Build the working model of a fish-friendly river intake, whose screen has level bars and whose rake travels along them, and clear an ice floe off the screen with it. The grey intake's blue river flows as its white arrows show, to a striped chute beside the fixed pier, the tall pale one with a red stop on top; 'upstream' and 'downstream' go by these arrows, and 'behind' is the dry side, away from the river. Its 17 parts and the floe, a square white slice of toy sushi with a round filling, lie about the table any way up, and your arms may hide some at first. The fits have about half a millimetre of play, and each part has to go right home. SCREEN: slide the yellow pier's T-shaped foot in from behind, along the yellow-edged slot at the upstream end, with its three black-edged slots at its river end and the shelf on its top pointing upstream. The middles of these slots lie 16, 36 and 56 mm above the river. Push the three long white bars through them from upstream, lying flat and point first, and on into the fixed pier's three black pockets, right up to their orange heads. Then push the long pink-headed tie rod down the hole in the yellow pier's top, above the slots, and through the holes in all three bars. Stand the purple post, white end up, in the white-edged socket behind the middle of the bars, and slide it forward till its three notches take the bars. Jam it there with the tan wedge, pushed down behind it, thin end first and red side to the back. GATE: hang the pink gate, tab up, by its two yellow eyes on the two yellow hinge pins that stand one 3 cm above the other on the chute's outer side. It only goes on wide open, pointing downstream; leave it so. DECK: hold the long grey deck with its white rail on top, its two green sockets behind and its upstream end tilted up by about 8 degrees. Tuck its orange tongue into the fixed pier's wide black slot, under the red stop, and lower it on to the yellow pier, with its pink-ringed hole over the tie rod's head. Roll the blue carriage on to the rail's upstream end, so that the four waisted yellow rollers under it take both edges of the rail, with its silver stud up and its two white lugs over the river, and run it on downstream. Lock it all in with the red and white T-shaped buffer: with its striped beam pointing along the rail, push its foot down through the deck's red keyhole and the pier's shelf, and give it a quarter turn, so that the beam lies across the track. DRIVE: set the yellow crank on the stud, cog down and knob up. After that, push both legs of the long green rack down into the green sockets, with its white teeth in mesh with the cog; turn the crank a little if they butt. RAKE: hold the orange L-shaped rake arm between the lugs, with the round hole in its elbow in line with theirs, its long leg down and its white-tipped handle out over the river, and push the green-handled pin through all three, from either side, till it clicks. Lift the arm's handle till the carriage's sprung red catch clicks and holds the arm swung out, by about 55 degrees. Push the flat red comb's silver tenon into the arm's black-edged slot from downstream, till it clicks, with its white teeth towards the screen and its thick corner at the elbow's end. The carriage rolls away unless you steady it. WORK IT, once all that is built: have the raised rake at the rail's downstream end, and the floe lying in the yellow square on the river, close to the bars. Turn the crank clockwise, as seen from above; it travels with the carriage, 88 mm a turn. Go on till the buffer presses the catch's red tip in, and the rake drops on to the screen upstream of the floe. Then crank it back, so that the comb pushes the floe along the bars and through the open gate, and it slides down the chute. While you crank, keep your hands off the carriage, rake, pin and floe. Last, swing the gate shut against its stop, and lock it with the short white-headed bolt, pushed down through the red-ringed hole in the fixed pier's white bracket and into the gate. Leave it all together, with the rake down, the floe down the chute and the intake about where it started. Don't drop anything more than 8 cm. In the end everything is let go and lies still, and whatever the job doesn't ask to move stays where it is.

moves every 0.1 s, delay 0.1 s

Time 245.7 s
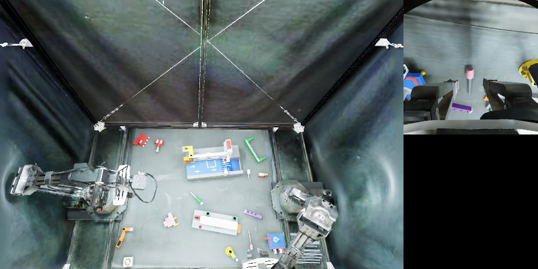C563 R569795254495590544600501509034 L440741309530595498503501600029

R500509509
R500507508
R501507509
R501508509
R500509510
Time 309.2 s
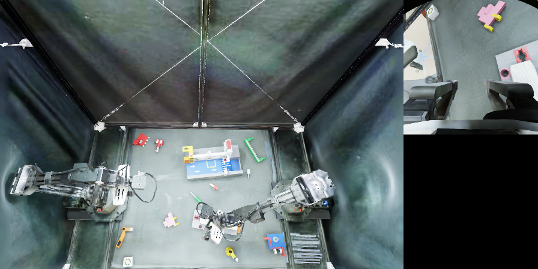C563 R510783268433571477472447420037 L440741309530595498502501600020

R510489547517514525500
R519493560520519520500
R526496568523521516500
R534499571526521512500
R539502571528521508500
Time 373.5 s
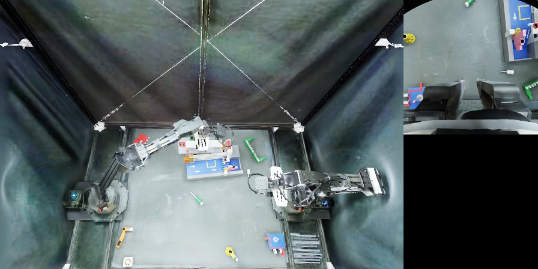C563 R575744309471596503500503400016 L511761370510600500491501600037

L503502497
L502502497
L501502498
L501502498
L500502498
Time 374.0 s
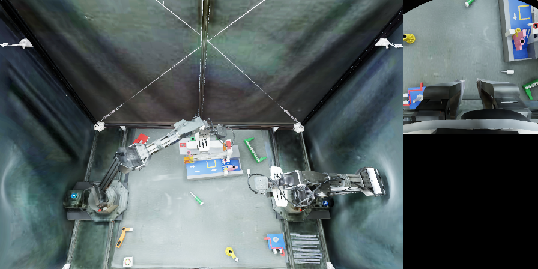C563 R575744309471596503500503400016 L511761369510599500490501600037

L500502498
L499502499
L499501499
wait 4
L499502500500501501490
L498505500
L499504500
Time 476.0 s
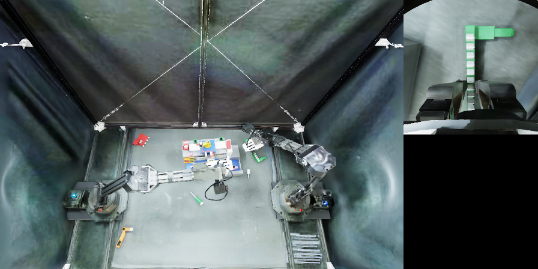C563 R582803376500600501409501458010 L522765345498590543598493520042

L495485500493490489500
L494488501493489490500
L495489500493489490500
L494490499493489490500
L494489498492489489500
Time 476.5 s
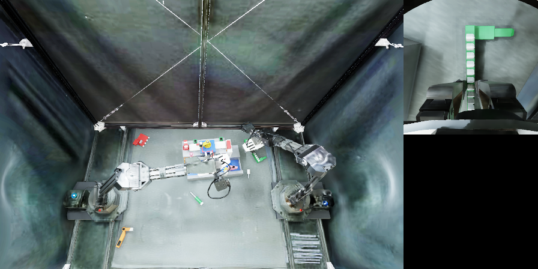C563 R582803376500600501409501458010 L521757344508594534591479536042

L493488499491487488500
L492486498490485487500
L490484497487481485500
L488483496484479482500
L486482495482476481500
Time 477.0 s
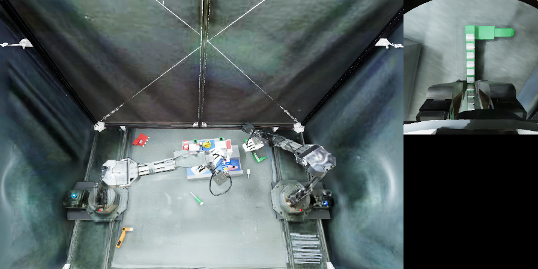C563 R582803376500600501409501458010 L518749342521595524574469560042

L485481494481474481500
L485482493479474481500
L484483492478474481500
L484484493478474482500
L484485493477474483500
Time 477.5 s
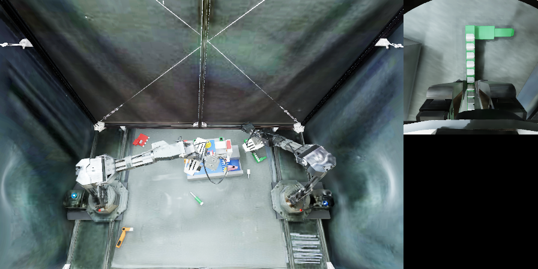C563 R582803376500600501409501458010 L511738340543590510534474590042

L484486493477475484500
L484487493476475484500
L484490494475475484500
L484491494475475484500
L485496496475476486500
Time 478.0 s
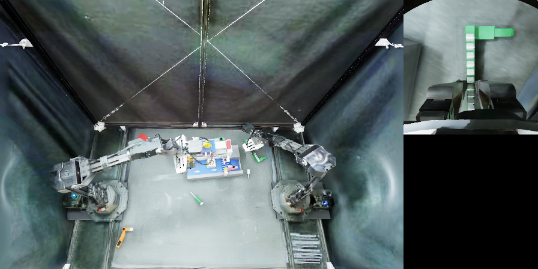C563 R582803376500600501409501458010 L502728338564577502492504600042

L486501497476478487500
L492516499484486492500
L498529501492493497500
L502527502496497501500
L503519502498498502500
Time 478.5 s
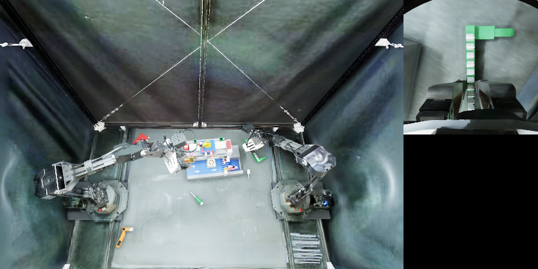C563 R582803376500600501409501458010 L496729337575566501472530591042

R500488500 L503512503
R500478500 L504511503
R485464512506504508490 L504511502
R468454526514508515490 L504511502
R471464524512507513490 L504511501
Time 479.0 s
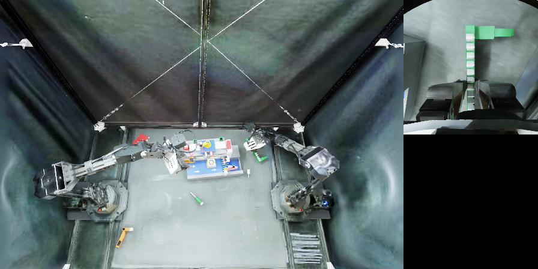C563 R581797377497600503408498460010 L496730337575566502471531591042

R482478515507503508490 L503508501
R489488507504500504490 L502505501
R492490507503500503490 L501502500
R493491507503500502490
R493491506503500502490
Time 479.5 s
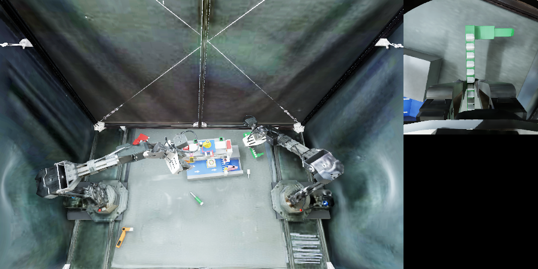C563 R577792380489599509407493464010 L497732337574567501470531590042

R495494504
R496495503
R497497501
R498499500
hold
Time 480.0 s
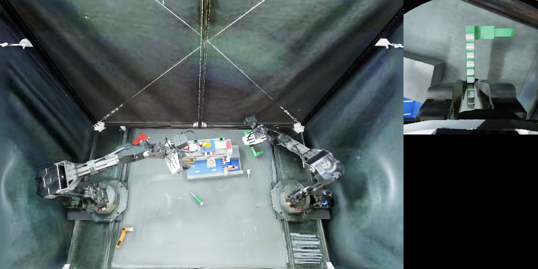C563 R576790382488599511407493464010 L497732337574567501470531590042

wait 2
R485479510506504508490
R471458521512509516490
R466440527516511522490
R466434526516511523490
R471431523515511523490
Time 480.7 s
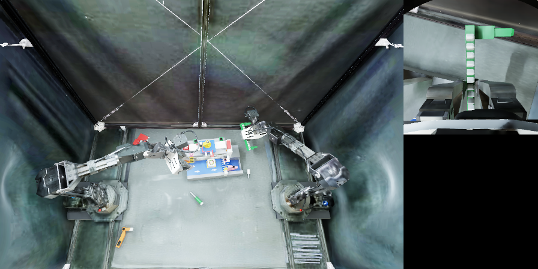C563 R566776388472592526406479472010 L497732337574567501470531590042

R474429521515511524490
R478427516514510524490
R481424514514509524490
R485423510513509523490
R488422507513508523490
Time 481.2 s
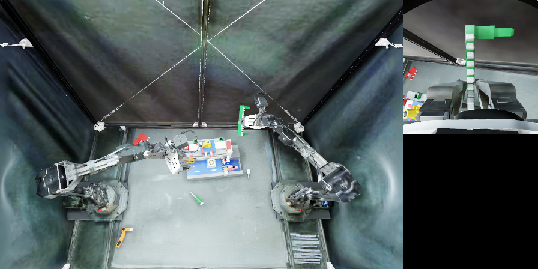C563 R555745396448569550415452479010 L497733337574567501470531590042

R490422502512507524490
R490422499512506525490
R491423496511506526490
R492423493510505527490
R494424489509505528490
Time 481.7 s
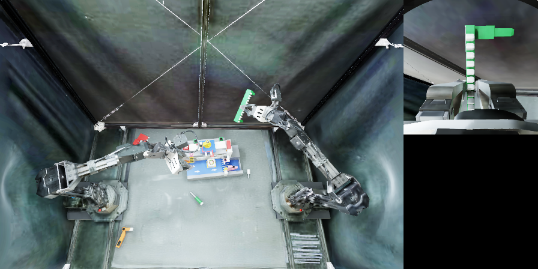C563 R551711396434537565437426477010 L497733337574567501470531590042

R496424487508505530490
R497426484506504532490
R499426482505504534490
R502434483502504536490
R503441484500504538490
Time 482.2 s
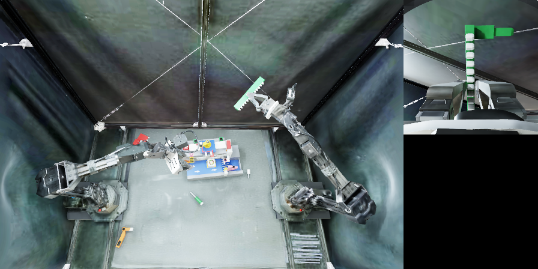C563 R550676388431496572478406473010 L497733337574567501470531590042

R503459489495505537490
R502475494490505536490
R497503500484507532490
R492525504480508529490
R485552504476510521490
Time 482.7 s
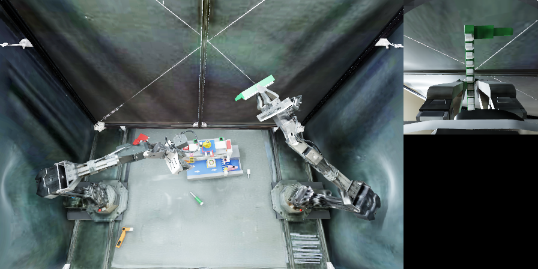C563 R552659382448468579533407484010 L497733337574567501470531590042

R481567501475511515490
R479578493475513508490
R479583487476513502490
R479583478479512495490
R479581473481511490490
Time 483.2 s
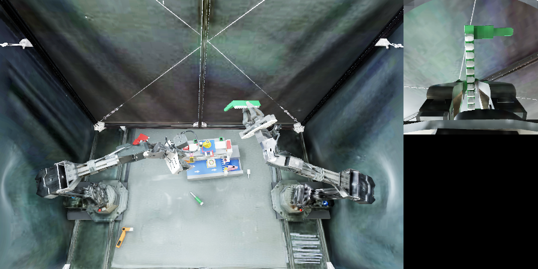C563 R547684379469490595554417510010 L497733337574567501470531590042

R476577467485508485490
R474573464488505481490
R467568463491500477490
R462563463494496474490
R455558463496491474490
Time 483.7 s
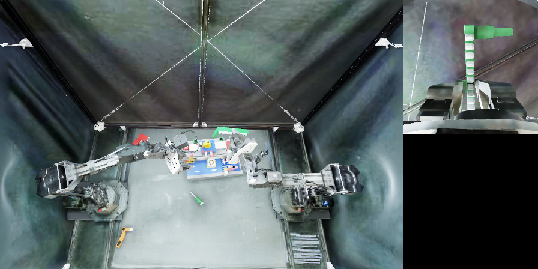C563 R536713365478517596538411525010 L497733337574567501470531590042

R451554464498488475490
R454550465499487476490
R459547466499488478490
R468538472500490482490
R476530478501491486490
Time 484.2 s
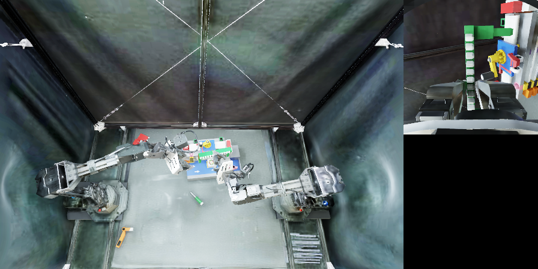C563 R519735349471530591504406533010 L497733337574567501470531590042

R486518489501495491490
R493509496501497495490
R496504499502498497490
R497504500502498497490
R497503500503499497490
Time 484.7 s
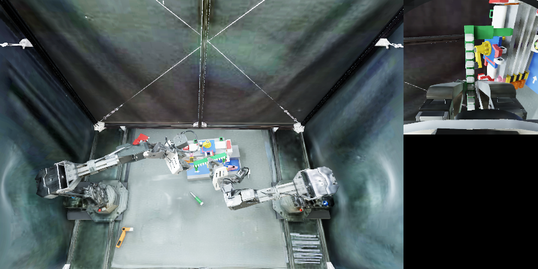C563 R515740345469534589495406534010 L497733337574567501470531590042

R497503500503499497490
R498502500502499497490
hold
hold
hold
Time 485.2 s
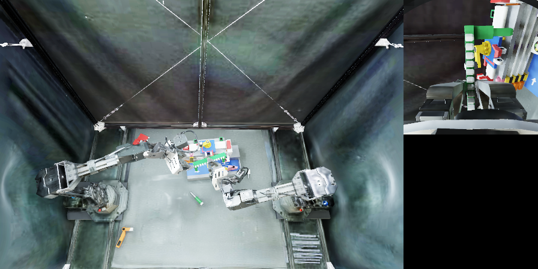C563 R514741345470533589492406532010 L497733337574567501470531590042

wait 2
L503502501
L506505501
L509508502499500500500
L510510502
L511509502
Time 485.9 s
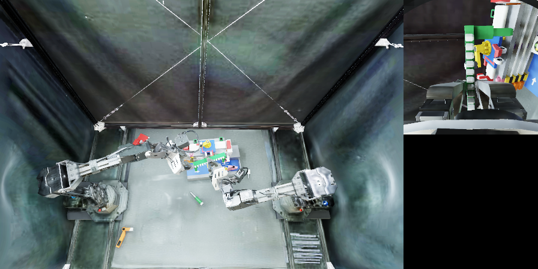C563 R514741345469533589492406532010 L499734338574567501470532590042

L510508501
L509507500
L507504499
L506504499
L507504498
